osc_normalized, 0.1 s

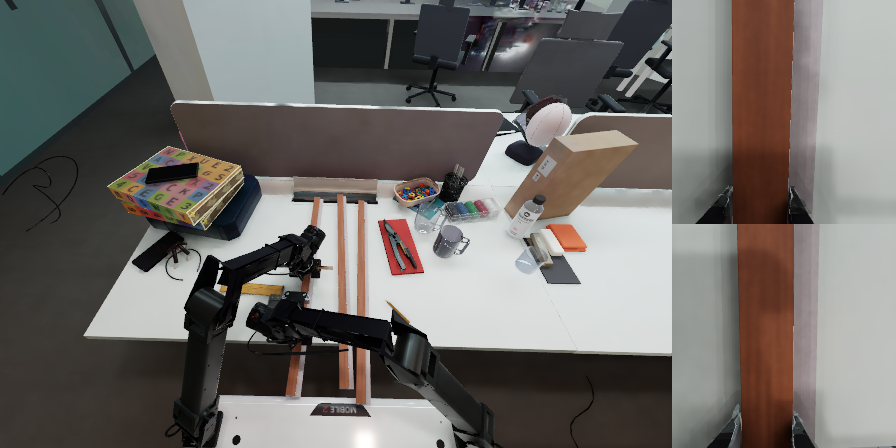R 221 112 21, 31 -3 -95, -4 -100 2, 24. L 415 105 17, 29 0 -96, -2 -100 0, 24. Camera -59 14 813, 66 0 -76, 2 -100 2

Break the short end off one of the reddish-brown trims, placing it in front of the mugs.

[-0.005, 0.001, 0.013, 0.000, 0.000, 0.000, 0.78, 0.003, 0.000, 0.000, 0.000, 0.000, 0.000, 0.78]
